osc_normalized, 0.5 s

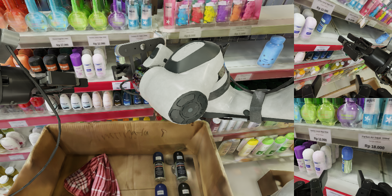R 390 0 474, 89 36 -28, 38 -93 0, 62. L 235 119 503, 56 -66 -50, -36 -74 57, 68. Camera -120 -45 792, 72 -3 -69, -4 -100 0

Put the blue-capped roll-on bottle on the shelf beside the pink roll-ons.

[-0.003, -0.002, 0.003, 0.000, 0.000, 0.000, -0.39, 0.000, 0.000, 0.000, 0.000, 0.000, 0.000, -0.50]
